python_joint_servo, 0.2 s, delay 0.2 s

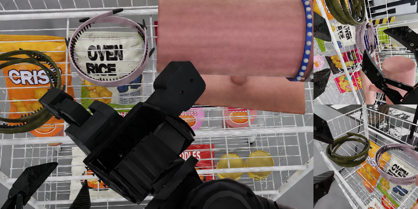R joints -39 -17 71 -101 -128 -24 -54, 476 150 115, 47 51 -72, -48 -54 -69, 55. L joints -5 61 -65 -105 42 -18 21, 410 150 37, 82 -46 -34, -49 -87 0, 55. Camera 230 19 772, 37 -1 -93, -2 -100 0
right.servo_j([-0.672, -0.299, 1.235, -1.759, -2.242, -0.419, -0.938])
right.gripper.move(0.055)
left.servo_j([-0.090, 1.058, -1.135, -1.841, 0.731, -0.310, 0.370])
left.gripper.move(0.055)

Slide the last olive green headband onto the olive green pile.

right.servo_j([-0.673, -0.334, 1.223, -1.854, -2.232, -0.449, -0.997])
right.gripper.move(0.057)
left.gripper.move(0.056)
